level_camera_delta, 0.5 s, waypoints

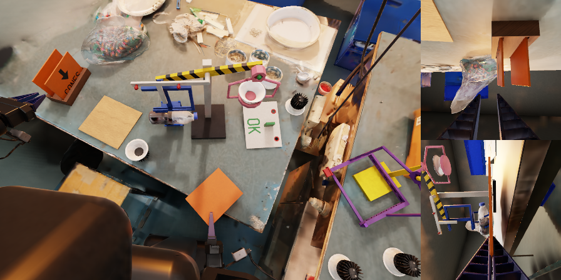R 6 738 3, 3 0 100, 0 100 0, 4. L -589 614 390, 24 54 81, -96 0 28, 26. Camera 762, 0 94 35, 100 0 0

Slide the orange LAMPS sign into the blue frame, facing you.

R444446605468452513496 L638498488485547514501
